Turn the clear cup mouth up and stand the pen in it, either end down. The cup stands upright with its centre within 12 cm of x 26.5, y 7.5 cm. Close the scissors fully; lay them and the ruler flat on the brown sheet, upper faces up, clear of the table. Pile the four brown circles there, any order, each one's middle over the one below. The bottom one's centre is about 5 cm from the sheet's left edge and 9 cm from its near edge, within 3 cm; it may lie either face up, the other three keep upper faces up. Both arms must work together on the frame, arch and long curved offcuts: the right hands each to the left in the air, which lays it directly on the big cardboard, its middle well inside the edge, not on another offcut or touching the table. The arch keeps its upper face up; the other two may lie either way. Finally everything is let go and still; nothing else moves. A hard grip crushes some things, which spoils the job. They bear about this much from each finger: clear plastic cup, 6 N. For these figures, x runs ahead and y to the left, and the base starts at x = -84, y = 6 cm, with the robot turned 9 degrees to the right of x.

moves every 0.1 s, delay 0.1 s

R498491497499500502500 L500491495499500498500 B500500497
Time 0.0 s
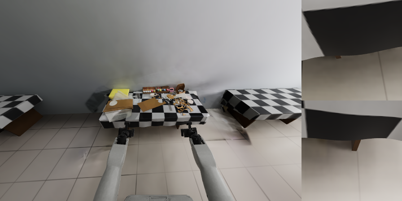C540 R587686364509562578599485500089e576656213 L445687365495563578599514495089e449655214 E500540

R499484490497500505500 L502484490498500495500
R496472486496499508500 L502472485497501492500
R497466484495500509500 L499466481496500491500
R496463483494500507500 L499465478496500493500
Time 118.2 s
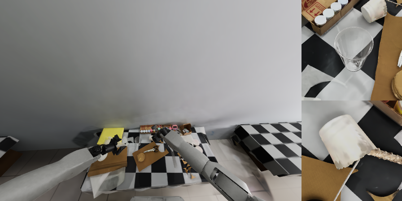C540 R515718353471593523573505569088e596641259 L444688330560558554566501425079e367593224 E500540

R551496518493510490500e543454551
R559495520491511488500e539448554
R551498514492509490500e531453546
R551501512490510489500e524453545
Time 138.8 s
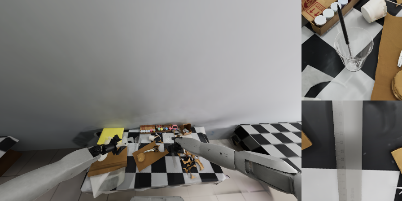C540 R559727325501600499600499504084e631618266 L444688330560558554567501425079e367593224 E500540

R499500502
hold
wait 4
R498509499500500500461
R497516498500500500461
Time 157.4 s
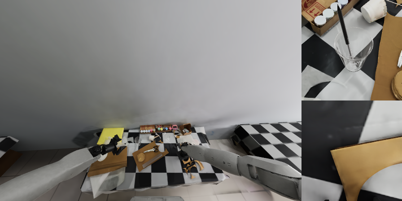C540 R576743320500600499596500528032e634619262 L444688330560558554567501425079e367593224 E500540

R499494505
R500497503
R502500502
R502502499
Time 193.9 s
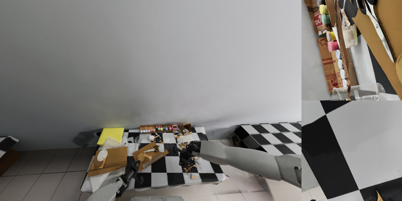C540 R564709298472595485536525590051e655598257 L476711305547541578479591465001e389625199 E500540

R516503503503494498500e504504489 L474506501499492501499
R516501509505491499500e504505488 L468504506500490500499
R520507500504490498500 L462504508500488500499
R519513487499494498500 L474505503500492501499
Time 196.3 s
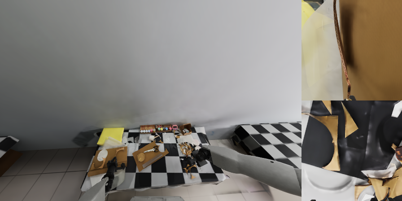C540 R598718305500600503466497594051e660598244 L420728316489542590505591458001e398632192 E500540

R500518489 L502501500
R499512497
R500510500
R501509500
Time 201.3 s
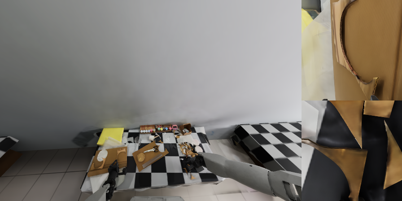C540 R600743300501600497465504594008e651611245 L426728305490542590505591459031e398629185 E500540

R498503507504500501495 L499485477
R497503508504500501495 L504481483
R497503508504499501495 L511474486
R497503508504499501495 L514470491
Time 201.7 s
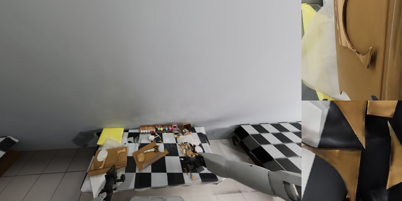C540 R600743300501600496466504594006e651611245 L428720296489542590505591458031e393623180 E500540

R498503508504499501495 L519475495500504500500
R498503508504499501505 L522477499499506501500
R497503508504500501500 L520479501500505500500
R501501508504500501500 L526486500501511499500
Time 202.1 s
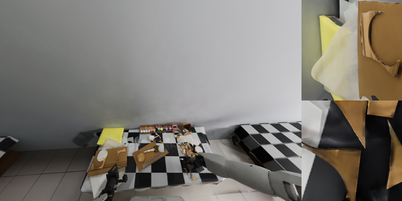C540 R600743300501600496465504594006e651611245 L434710296493541591503591459031e389619179 E500540

R505499509504500501500 L531493498500517500500
R507488508504500500500 L535498495499520500500
R509477507 L532494500500520501500
R504467502 L533492504501520501500
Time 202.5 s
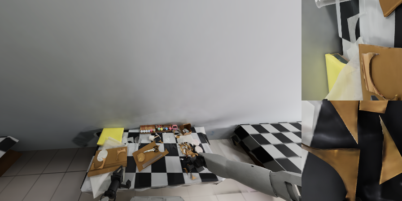C540 R600740300499600500464500593006e653609244 L449709292517543589492590457031e384615183 E500540

R502463503e515484491 L533491505502519500500
R485471506499502502500e507494495 L528493503501517500500
R471482503498503505500 L526496500500515500500
R465490499496504506500 L523496500500513500500
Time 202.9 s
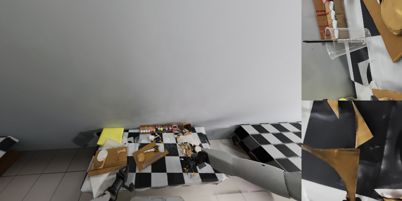C540 R597728305498600501468499595006e656605243 L461706293538542583482591462031e381614189 E500540

R460493497496503506500 L522497501500513500500
R460494502497503505500 L523496501501513500500
R460494503497504505500 L523496501501513500500
R474497501498502504500 L513497502500508500500
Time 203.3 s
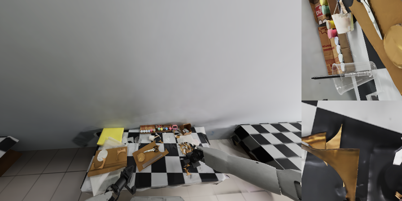C540 R582725304491599496472502596006e653608246 L471705292552542574476591466031e381614192 E500540

R474496501498502504500 L513498502500508500500
R470496501497503504500 L518498500500511501500
R464495502496504505500 L524497499501513500500
R472497502498502504500 L514497502501508500500
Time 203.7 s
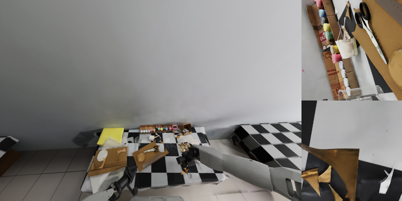C540 R571723306485599493476503597006e650612248 L478704291562542566471591470031e381615196 E500540

R473497501498502503500 L514497502500508500500
R471496500497504504500 L519498499500511500500
R464495500496504505500e484517502 L524497499500513500500
R473497501498502503500e488514501 L513497503501507500500
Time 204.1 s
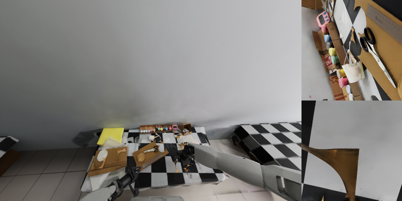C540 R560720307479597491480504598006e645615250 L484703290571543557467591474031e381616199 E500540

R472499498497502504500 L515497503501508500500
R469499498497503504500 L520498499500511500500
R465497500496504505500 L524499498500513500500
R474497501498502503500 L515497503501507500500
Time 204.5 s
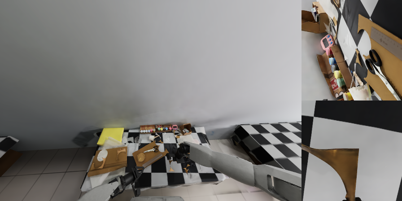C540 R549719308474596489484507598006e640620252 L491703288578542546464591478031e382618203 E500540

R473496500498502504500 L514497504501508500500
R469495501497503504500 L519498499500511500500
R467496501496504504500 L522499498500512500500
R474497501498502503500 L515497504501507500500
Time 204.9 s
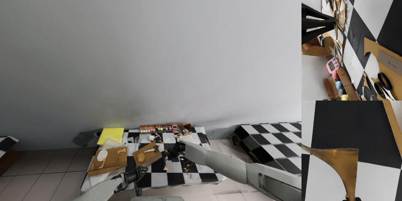C540 R538717309469594488487509599006e635624254 L498702288583542536461591483031e384620206 E500540

R477497499498501504500 L508498504501503500500
R482499499498502503500
R485500500498502502500 L500502499
R486500500498502502500 L500502498
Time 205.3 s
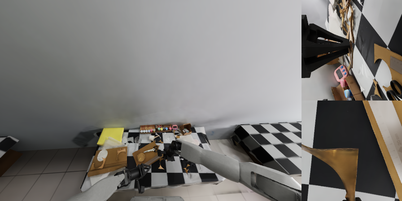C540 R530716309465593486489510599006e630626255 L501700290584541535462591486031e385622209 E500540

R486498499 L499502499
R490499499
R493500499499501501500
R492500500e494507497
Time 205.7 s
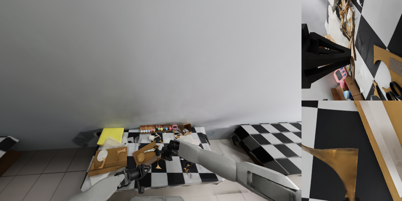C540 R526715309462592486489511599006e628628256 L501700290585541534462591486031e385622209 E500540

R492500500499501501500
R492501498
R495502497
R499502498
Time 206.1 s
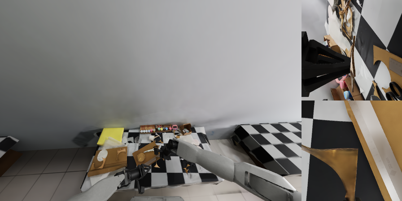C540 R523714310461591487490510599006e626629255 L501700290585541534462591486031e385622209 E500540

R501502498
R501502498
R501502498
R501502498
R501502498
R501502498
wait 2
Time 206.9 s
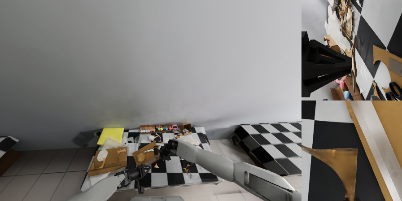C540 R523714310461591486490511599006e626630255 L501700290585541534461591486031e386622209 E500540

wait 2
L508506502
L515512503
L519515505
L524509506
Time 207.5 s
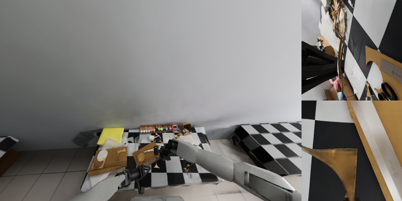C540 R523714310461591486490511599006e626630255 L502706290583544534459590485031e388625209 E500540

L520506508
L512504507
L509505505
L509504503
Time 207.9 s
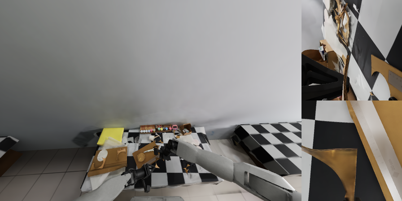C540 R523714310461591486490511599006e626630255 L510706292585541534462591485031e393630210 E500540

L507505504
L507504505
L508503504
L510502503
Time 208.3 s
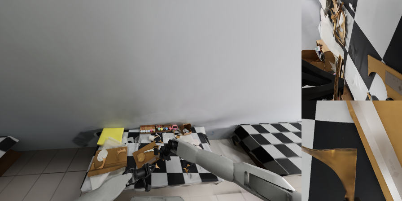C540 R523715310461591486490511599006e626630255 L511709293584542534460591485031e395631211 E500540

L508503503
L504502502
L502500502
hold
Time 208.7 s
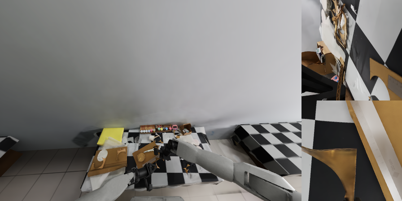C540 R523715310461591486490511599006e626630255 L513709293584542534461591485031e397633212 E500540

hold
L500500501500500500469
L500500501500500500469
L500500501500500500483
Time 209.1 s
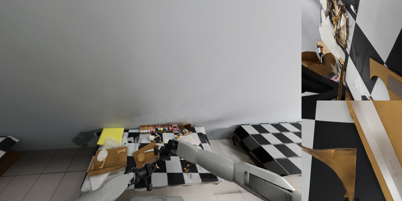C540 R523715310461591486490511599006e626630255 L513709293584542534461591485011e397633212 E500540

L499504501
L499503501
L498503500
L498503500
L500503500
L500503500
L499502500
L499502499
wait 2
R499500500499501501522
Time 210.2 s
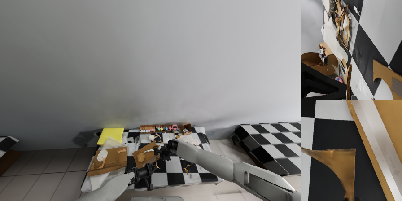C540 R523715310462591486491511599006e626630255 L514708293585541534461591485004e397633212 E500540

R499500500499501501522
R500501500500500500514
R501502501 L503497501
L502498500
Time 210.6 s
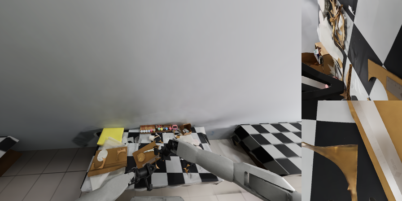C540 R523715309461591485491512599026e626630255 L513710293584543533460590485004e397633212 E500540

hold
hold
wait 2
R504492502
R508483503
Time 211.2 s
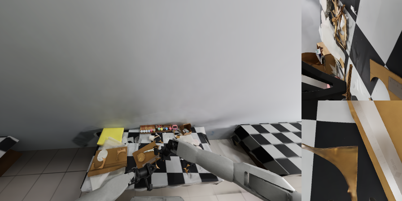C540 R523714309461591485491512599026e627629255 L514709293584542533460591485003e397633212 E500540

R514474504
R520470507
R516477507
R522484501
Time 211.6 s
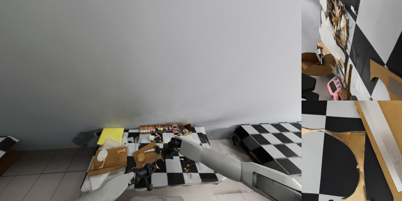C540 R528704310461591485491512599026e633625255 L514709293584542533460591485003e397633212 E500540

R529487494
R532486491
R538490491 L493502502500497500497
R538492490 L485502504500494500497
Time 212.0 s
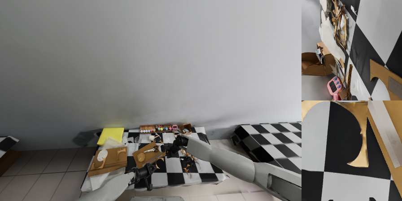C540 R539698309461591486491511599026e642618251 L514709294584542534461591485003e397633211 E500540

R538492487 L481502505500492500497
R538493487 L474504504500490501497
R538492488 L470504506500488501497
R538492488 L468504505499487500497
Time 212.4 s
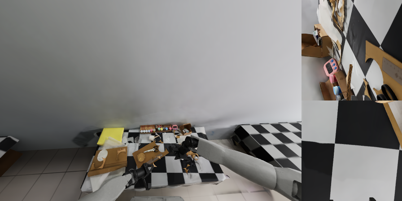C540 R553694305461591486491511599026e651611245 L505709296579542546464591480003e394631208 E500540

R524496492 L465505505499486500497
R511500496 L463505506500485500497
R499501498 L471505504500489500497
R496501498e498506497 L470505504499488501497
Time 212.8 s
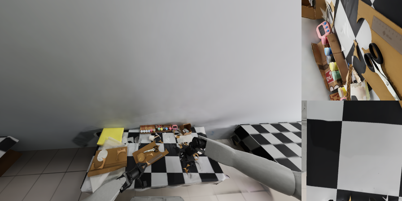C540 R560693304462591486492512599026e656606242 L492710299569541560469591473003e391628202 E500540

R497501498 L466504507499486501497
R498503497 L470503506500488500497
R500502498 L469505503500488500497
L466504505500486500497
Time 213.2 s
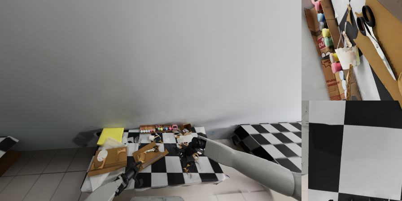C540 R559693303461591485491513599026e656607241 L480711302557541571474591468003e390625198 E500540

L470504504499488501497
L471505504499488501497
L466504507500486500497
L470503506500488500497
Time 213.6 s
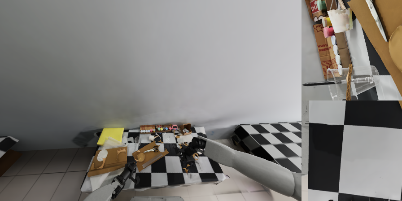C540 R559692303461591485491512599026e656607241 L468711305543541581481591464003e389624194 E500540

L470505504499488500497
L466505505499486500497
L471504505500488501497
L471505505500488501497
